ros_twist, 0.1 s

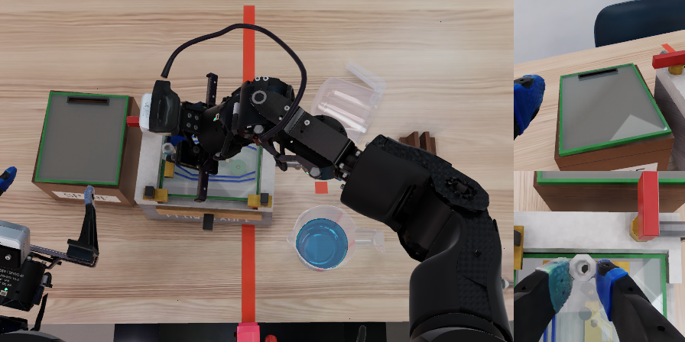R 304 103 147, 4 65 -76, 100 -7 -1, 15. L 246 239 200, 97 -24 -1, -24 -96 -11, 91. Camera 44 -13 896, 29 0 -96, -1 -100 0

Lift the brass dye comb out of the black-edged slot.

right_twist: {linear: {x: 0.001, y: -0.001, z: 0.083}, angular: {x: 0.00, y: 0.00, z: 0.00}}
right_gripper: {position: 0.007}
left_twist: {linear: {x: 0.000, y: 0.000, z: 0.000}, angular: {x: 0.00, y: 0.00, z: 0.00}}
left_gripper: {position: 0.090}
